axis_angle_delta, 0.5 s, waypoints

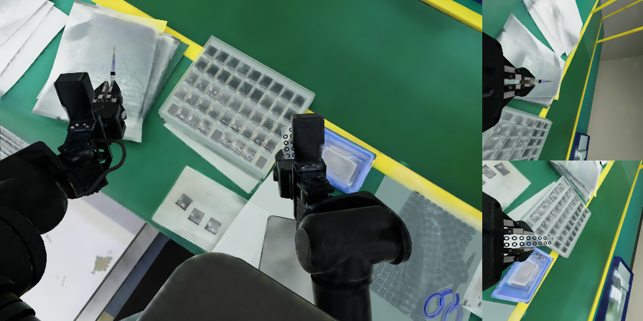R 367 66 108, 47 34 -81, 58 -81 -1, 28. L 286 438 125, 70 48 -53, 57 -82 1, 8. Camera 148 44 899, 20 13 -97, 54 -84 0

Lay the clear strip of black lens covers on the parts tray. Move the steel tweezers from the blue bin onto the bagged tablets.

right position: 2.9 9.3 -3.1; rotation: 0.45 -0.33 -0.83 0.7; gripper: 2.6
left position: -1.1 6.8 -5.6; rotation: 0.79 0.36 0.49 1.0; gripper: 0.0
